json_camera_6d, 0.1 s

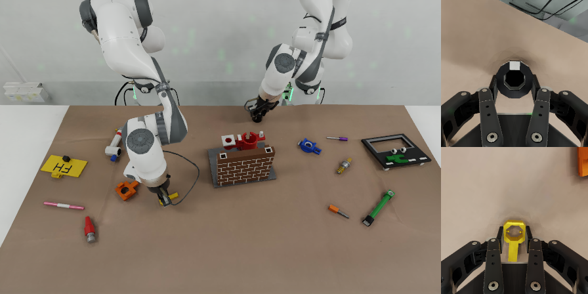R -202 186 935, -1 60 80, -49 -70 51, 34. L 170 -141 1163, -11 39 92, 91 -32 25, 47. Camera 876, 1 -60 -80
{"right": {"position": [-0.202, 0.186, 0.935], "rotation": [-0.869, 0.392, -0.302, -0.494, -0.702, 0.513], "gripper": 0.034}, "left": {"position": [0.170, -0.141, 1.163], "rotation": [-0.393, -0.863, 0.318, 0.913, -0.324, 0.249], "gripper": 0.047}}

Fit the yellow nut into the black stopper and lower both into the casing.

{"right": {"position": [-0.203, 0.186, 0.933], "rotation": [-0.869, 0.390, -0.304, -0.494, -0.700, 0.515], "gripper": 0.000}, "left": {"position": [0.171, -0.142, 1.163], "rotation": [-0.395, -0.863, 0.316, 0.912, -0.327, 0.248], "gripper": 0.007}}
